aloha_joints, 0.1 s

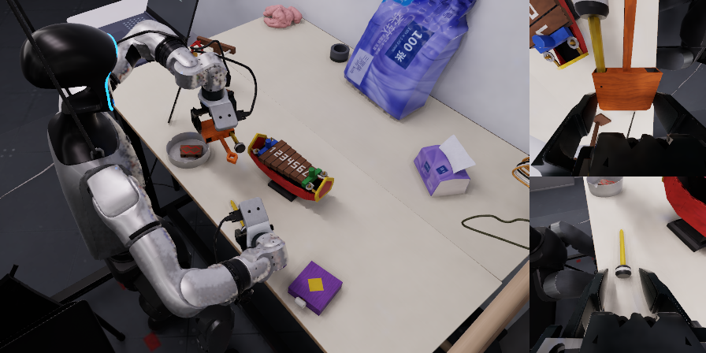R joints -17 -64 32 5 32 -5 62, 235 -138 28, 8 80 -59, 99 -11 -2, 44. L joints -108 43 -85 -12 -19 72 -88, 266 82 155, -1 10 -99, -100 8 2, 72. Camera -8 -657 851, 32 58 -75, 88 -48 0
[-1.876, 0.753, -1.487, -0.212, -0.324, 1.262, -1.534, 0.87, -0.301, -1.119, 0.555, 0.079, 0.555, -0.091, 1.088, 0.53]

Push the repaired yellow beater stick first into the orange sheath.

[-1.928, 0.666, -1.544, -0.006, -0.467, 1.361, -1.449, 0.69, -0.303, -1.073, 0.577, 0.125, 0.516, -0.124, 1.076, 0.54]
